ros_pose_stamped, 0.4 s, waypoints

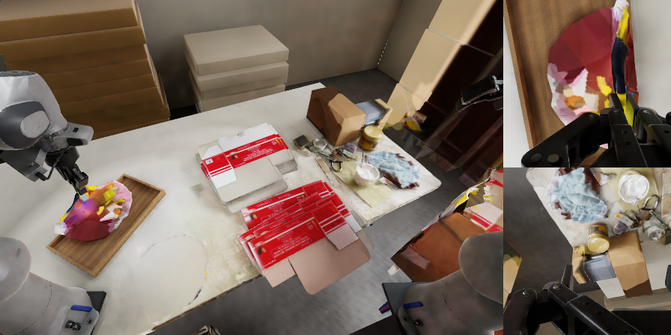R 347 -532 399, 47 1 -88, -2 100 0, 87. L 311 503 138, -16 6 -99, 53 85 -3, 9. Camera -119 -8 720, 66 -1 -75, -1 -100 0
right_pose: {position: {x: 0.3466, y: -0.5316, z: 0.3994}, orientation: {x: -0.008, y: 0.970, z: 0.001, w: 0.243}}
right_gripper: {position: 0.0870}
left_pose: {position: {x: 0.3108, y: 0.5027, z: 0.1383}, orientation: {x: -0.276, y: -0.958, z: -0.008, w: 0.084}}
left_gripper: {position: 0.0094}

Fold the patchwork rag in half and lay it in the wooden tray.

left_pose: {position: {x: 0.3098, y: 0.4931, z: 0.1171}, orientation: {x: -0.283, y: -0.955, z: -0.012, w: 0.085}}
left_gripper: {position: 0.0005}
